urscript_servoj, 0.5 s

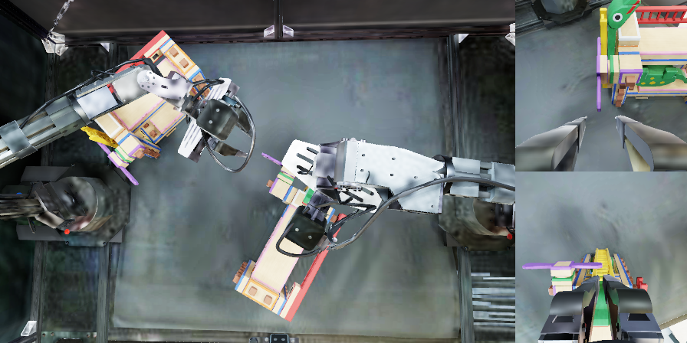R joints -7 7 -15 0 97 -67, 45 -78 258, 1 -1 -100, -49 -87 0, 2. L joints 36 -4 21 -52 59 87, 113 64 217, -36 -67 -65, -87 48 -1, 27. Camera -6 5 862, 10 6 -99, 0 -100 -6
servoj([-0.1290, 0.1209, -0.2611, -0.0058, 1.6981, -1.1687]) # right
rq_move(245) # right
servoj([0.6288, -0.0639, 0.3655, -0.9126, 1.0280, 1.5104]) # left
rq_move(141) # left

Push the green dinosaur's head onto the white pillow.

servoj([-0.0526, 0.1708, -0.3287, -0.0063, 1.7168, -1.0929]) # right
rq_move(249) # right
rq_move(137) # left
